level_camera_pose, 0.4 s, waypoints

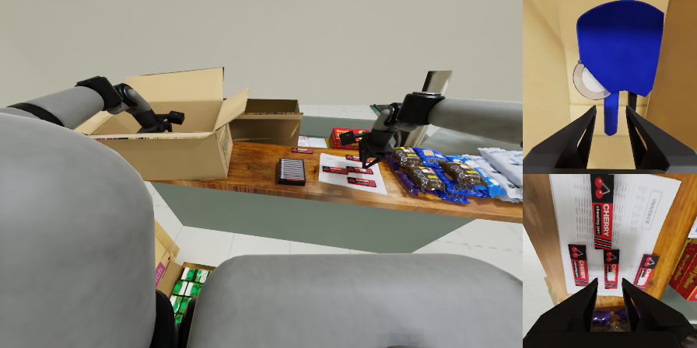R 356 384 424, 1 100 0, 17 0 99, 38. L -339 353 484, 21 98 1, 7 -1 -100, 46. Base. Camera 431, 0 72 69, 100 1 0
R589596356501600500517500599038 L415588371521598501507499400046 B500500500

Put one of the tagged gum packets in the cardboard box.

L403554365527593524508523403047
